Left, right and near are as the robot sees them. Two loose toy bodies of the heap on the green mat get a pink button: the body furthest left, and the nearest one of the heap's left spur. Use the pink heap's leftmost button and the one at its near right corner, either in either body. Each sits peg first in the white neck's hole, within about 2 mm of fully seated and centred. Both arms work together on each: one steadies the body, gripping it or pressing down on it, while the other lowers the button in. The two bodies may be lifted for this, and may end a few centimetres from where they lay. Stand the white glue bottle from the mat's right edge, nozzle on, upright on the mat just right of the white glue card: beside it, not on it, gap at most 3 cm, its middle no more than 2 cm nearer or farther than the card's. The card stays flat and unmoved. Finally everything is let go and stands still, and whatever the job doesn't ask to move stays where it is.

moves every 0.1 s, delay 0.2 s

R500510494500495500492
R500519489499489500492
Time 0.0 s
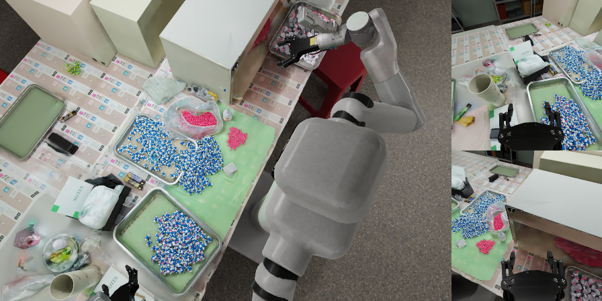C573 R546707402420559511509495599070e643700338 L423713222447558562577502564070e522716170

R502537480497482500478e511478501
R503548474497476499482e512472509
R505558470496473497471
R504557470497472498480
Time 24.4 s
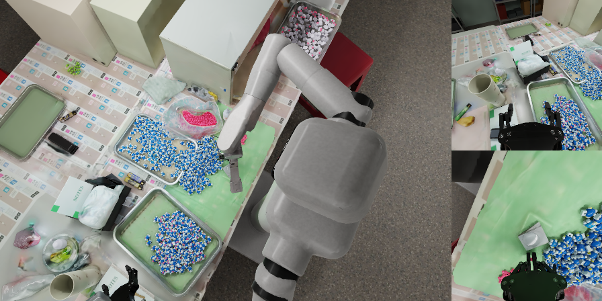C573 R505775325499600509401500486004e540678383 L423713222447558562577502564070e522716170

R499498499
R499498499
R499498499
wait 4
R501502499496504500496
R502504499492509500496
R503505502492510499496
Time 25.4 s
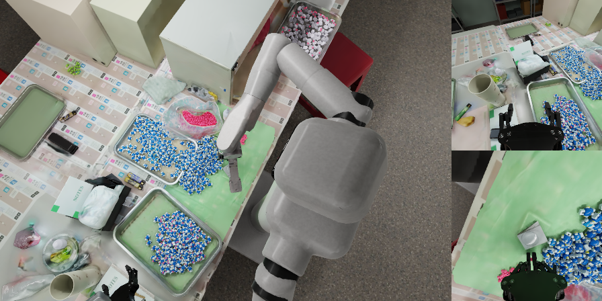C573 R504775324499600505401499489004e543679384 L423713222447558562577502564070e522716170

R503505503493509499496
R501505503496506499496
R502506503499503499496
R501504502
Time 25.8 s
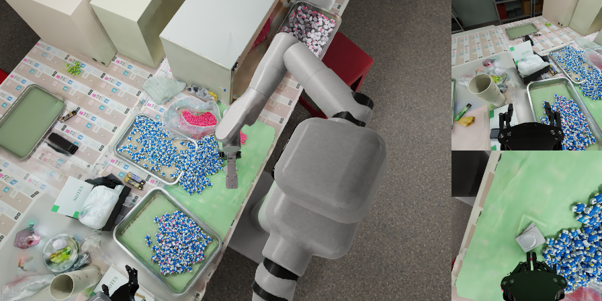C573 R505776325500600497400500499004e547682386 L423713222447558562577502564070e522716170

R500502501
R500501502
R500501502
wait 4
R500501501500500500514
R500501501500500500509
R500501501500500500506
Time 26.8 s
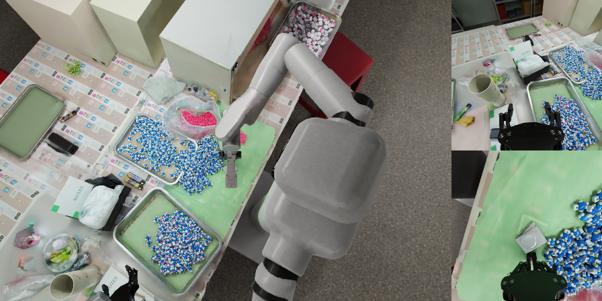C573 R505777325500600496400500499006e548682386 L423713222447558562577502564070e522716170

hold
hold
hold
hold
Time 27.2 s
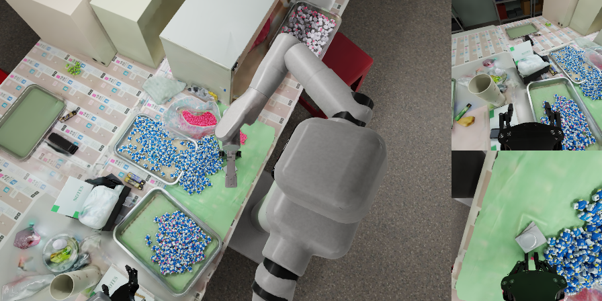C573 R505777325500600497400500500012e548682386 L423713222447558562577502564070e522716170

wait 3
R500491500
R500482501
R499479508495498500500
R497481515490496500500
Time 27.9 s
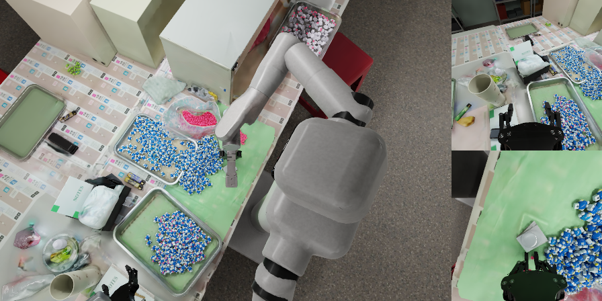C573 R506774325501600496400501499012e551681388 L423713222447558562577502564070e522716170

R498487525488495500500
R497491530487495500500
R498495526490497500500
R497496521493499500500
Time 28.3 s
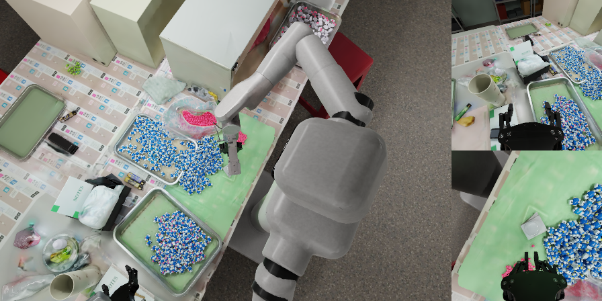C573 R506769331504598479401501489012e559677392 L423713222447558562577502564070e522716170

R499497510496499500500
R498498505
R499498500
R499498500
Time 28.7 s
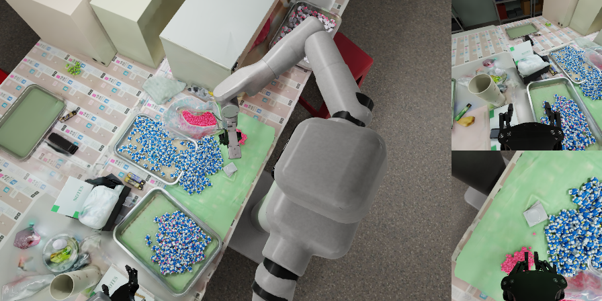C573 R506768337504596472401500487012e565675394 L423713222447558562577502564070e522716170

R499499500
R499499499
R499499499
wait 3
R501504494505501501500
R502509488511502501500
R505512483510500501500
R504513483508499501500
R504512490504500500500
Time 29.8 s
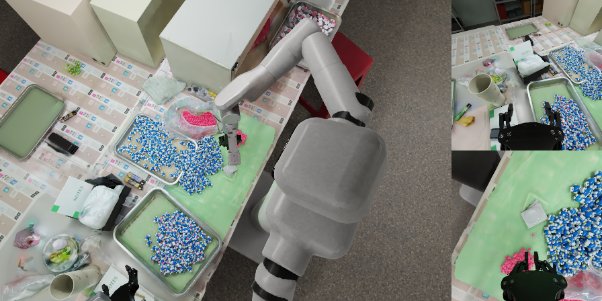C573 R505771334501599484401500490012e561677393 L423713222447558562577502564070e522716170

R503511494
R501509500
R500508500
R500507500
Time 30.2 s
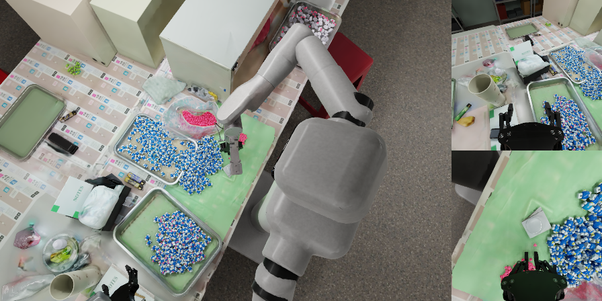C573 R506775332501599487401500490012e558679391 L423713222447558562577502564070e522716170

R501507500
R501505500
R500503500
R500502500
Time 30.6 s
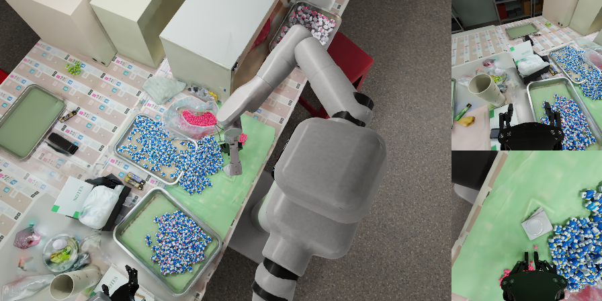C573 R506777331501599487401500490012e557680391 L423713222447558562577502564070e522716170

R501502500
R501502501
R501502501
R501502501
R501502501
R501502501
R501502501
R501502501
R501502501
R501502501
R501500502
R500499503
R500499504
R500499505
R500500504
R500500503
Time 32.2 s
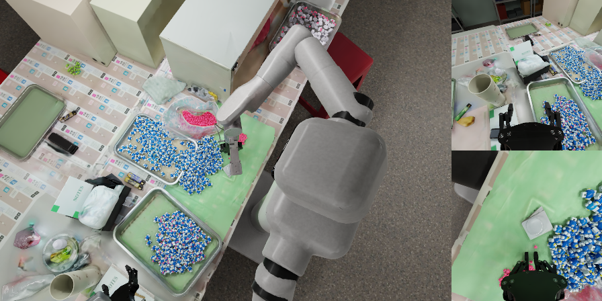C573 R506777332501599487401500490011e558680391 L423713222447558562577502564070e522716170

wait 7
R500501500
hold
R500501500500500500494
R500501499500500500494
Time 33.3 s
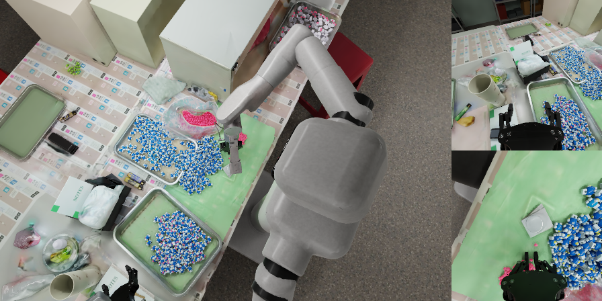C573 R506777333501599488401500490011e558679391 L423713222447558562577502564070e522716170

hold
hold
hold
hold
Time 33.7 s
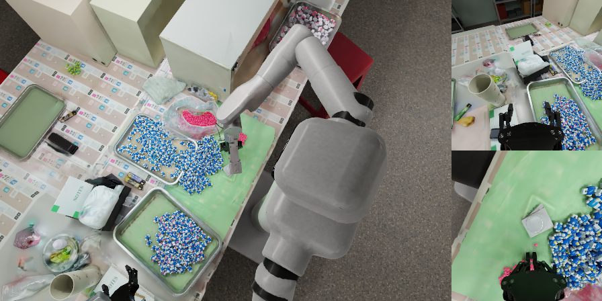C573 R506777333501599488401500490006e558679391 L423713222447558562577502564070e522716170

R499500500500499500507
hold
hold
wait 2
R500491500
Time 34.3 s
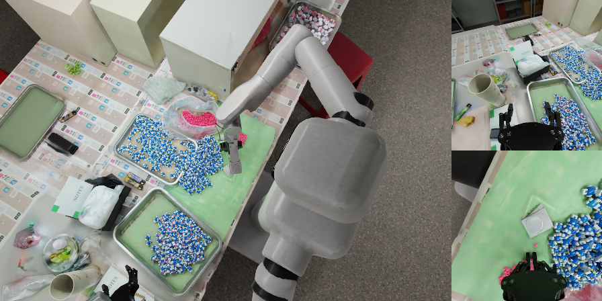C573 R506777333501599488401500489006e558679392 L423713222447558562577502564070e522716170

R500481500
R500479499496507501500
R500482499492515501500
R503484500489520501500
R504483500488522501500
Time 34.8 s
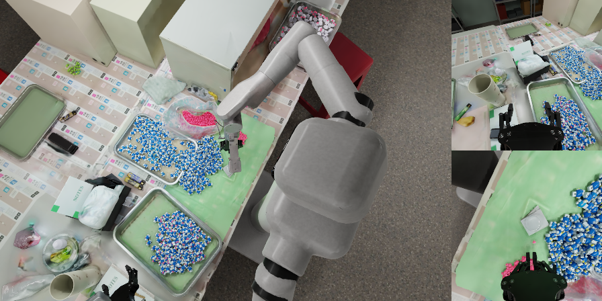C573 R506770332499598482400499499006e563678393 L423713222447558562577502564070e522716170

R505483502487522502500
R505484502486521502500
R506487503481514505500
R505489503478508509500
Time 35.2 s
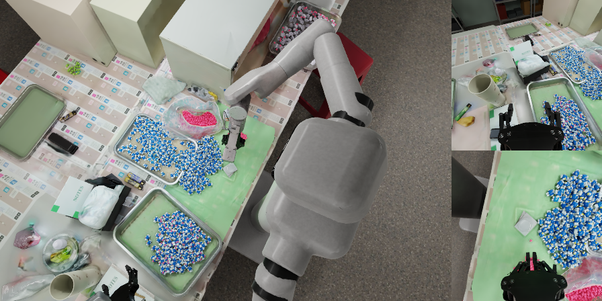C573 R507762331486591461405499531006e580678395 L423713222447558562577502564070e522716170

R506491507478508509500
R506492508478508508500
R506492508478508508500
R505493508478508509500
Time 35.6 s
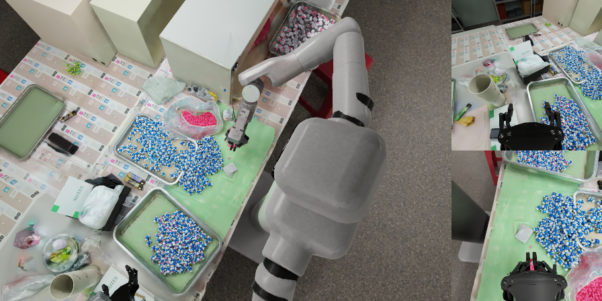C573 R508757330469570436409497540006e595676395 L423713222447558562577502564070e522716170

R505495508481506507500
R506497507484505505500
R504497504488504504500
R504500503492503502500
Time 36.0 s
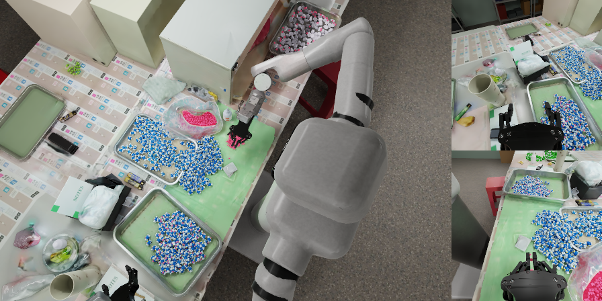C573 R508753332458548423412498547006e600676394 L423713222447558562577502564070e522716170

R502500502497501501500
hold
hold
hold
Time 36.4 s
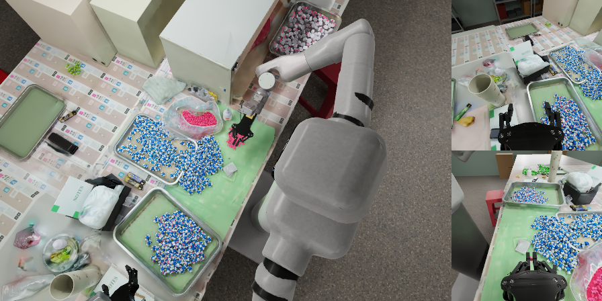C573 R509753333455542421413500550006e601677393 L423713222447558562577502564070e522717170

L500500502e499500500
L500501506501501500500e498501501
L501503513501503499500e495503503
L501504520502505499500e492504505
L501504527503506499500e490505506
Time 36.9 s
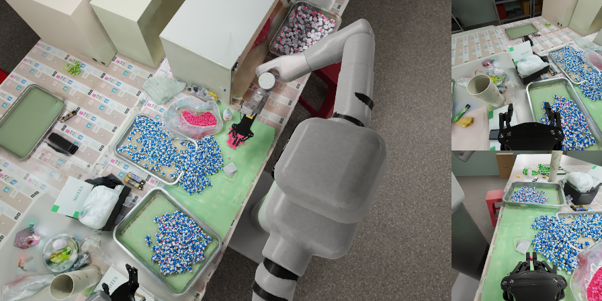C573 R509753333455542421413500550006e601677393 L423713224448558563578502563070e521717170

L501505533503507499500e488505507
L503506539503509499500e486506509
L505505545503511499500e483506510
L507504549504512499500e481506511
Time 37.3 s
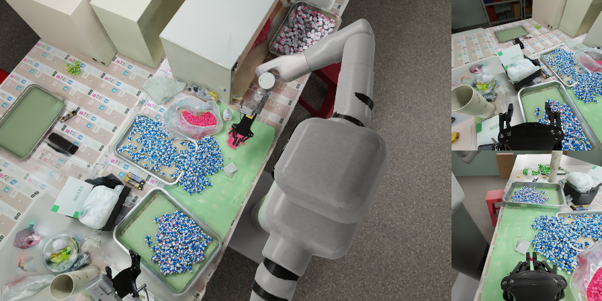C573 R509753333455542421413500550006e601677393 L424716237456557570584498554070e517719173

L510503553504513499500e480506513
L513503556503513499500e478505514
L516501559502514500500e476504515
L521500561502516500500e474502516
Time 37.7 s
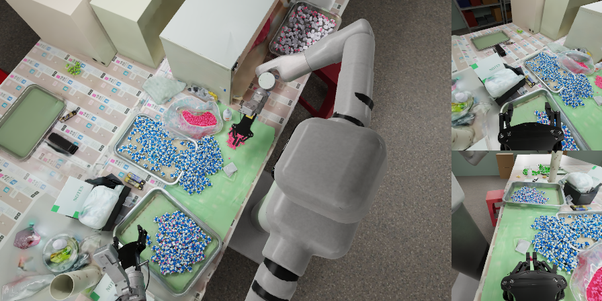C573 R509753333455542421413500549006e601677393 L428718257470554579592494539070e509721178

L525500561501517500500e473501517
L528501560500517501500e472499517
L531500558499517502500e472497517
L536501555498518502500e472495518
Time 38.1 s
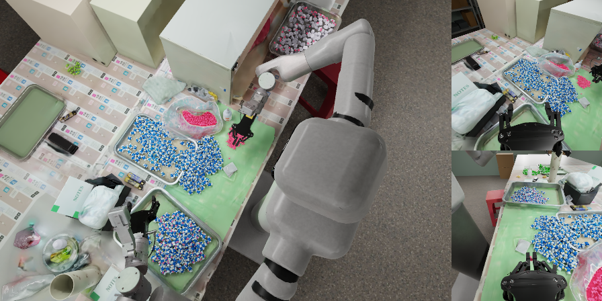C573 R509753333455542421413500550006e601677393 L440719285491553584599494514070e497721185

L538503551498518503500e471493518
L540505547497518503500e472490518
L542509541495518503500e471488518
L542511536494518504500e472486518
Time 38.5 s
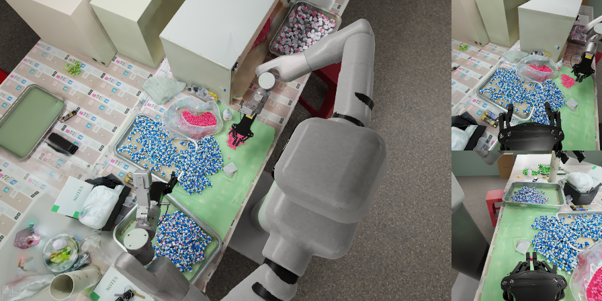C573 R509753333455542421413500550006e601677393 L454720302508556582600497492070e488719191

L541514529493517505500e473484517
L539517523492516506500e474482516
L536520517491515506500e475480516
L532523510490514506500e477479515
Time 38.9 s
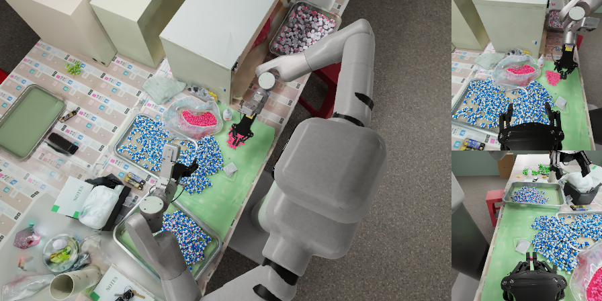C573 R509753333455542421413500550006e601677393 L471727315523565573595501468070e478713198

L528525504490513507500e479478513
L524527500490512507500e481477512
L519528494489511507500e482477511
L513529490489509507500e484477510
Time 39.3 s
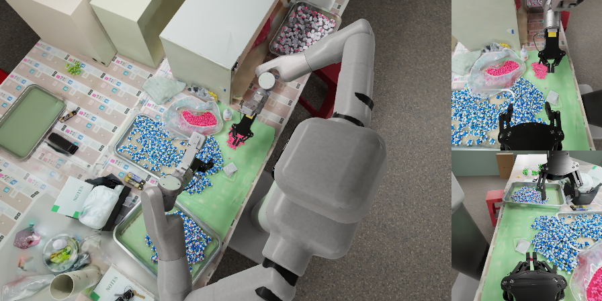C573 R509753333455542421413500550006e601677393 L483737317529576558587504451070e469704203

L509528487489508507500e486477509
L505527484489508507500e488477508
L501525483490507507500e489478507
L498523482491505506500e491480505
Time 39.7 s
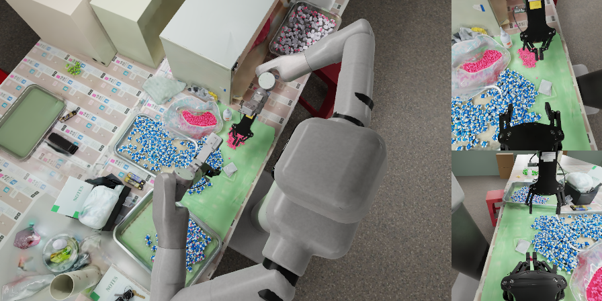C573 R509753333455542421413500550006e601677393 L487749311527587541580503440070e464696206

L496520481491504505500e493482504
L494518481492503505500e494483504
L493515483493503505500e495485503
L493512485494502504500e496487503
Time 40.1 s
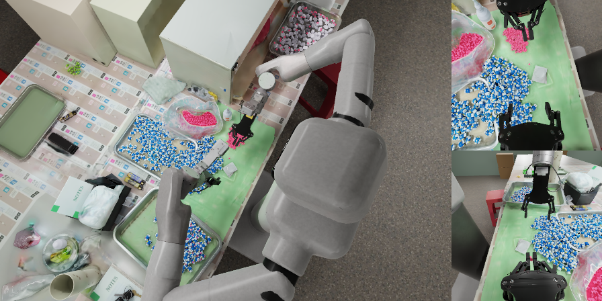C573 R509753333455542421413500550006e601677393 L486757304523593528576501435070e461688208

L493510488495501503500e497490502
L495507491497501502500e498492501
L497504495498501502500e499495501
L498501498e499498501
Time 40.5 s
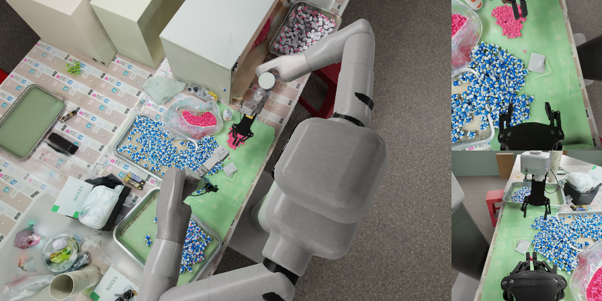C573 R509753333455542421413500550006e601677393 L484762299519596521575500433070e459684209

hold
hold
hold
hold
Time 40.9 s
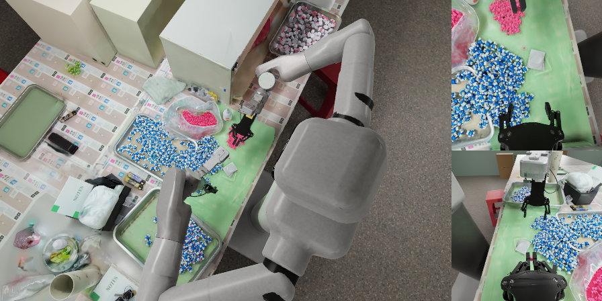C573 R509753333455542421413500550006e601677393 L484762298518596521574500433070e459683210

L502502500500505501493
L504504500499510501493
L505506500499515502483
L504507501499519503487
L506508500498520503480
L505507500498519503486
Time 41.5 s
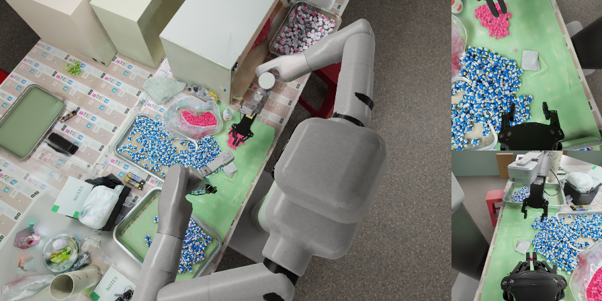C573 R509753333455542421413500550006e601677393 L486764298520597516559501419053e458681214

L505507500498519502480
L505508501498519503487
L504508501498519503481e498486522
L505508500498519502487e498484522
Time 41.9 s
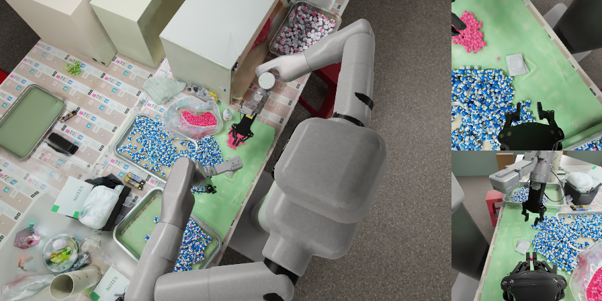C573 R509753333455542421413500550006e601677393 L488767298519598508533501406030e457678221

L500510500499512503489
L500513500500506502500
L501514500
L501514499
